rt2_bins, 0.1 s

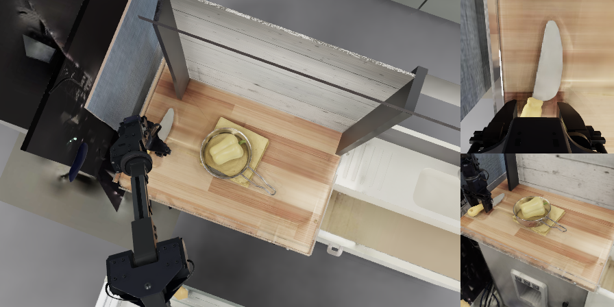R 311 221 19, 0 -1 -100, 1 -100 1, 45. Camera 231 23 1005, 12 4 -99, 35 -94 0

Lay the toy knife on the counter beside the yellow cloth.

0 128 128 128 128 128 128 56
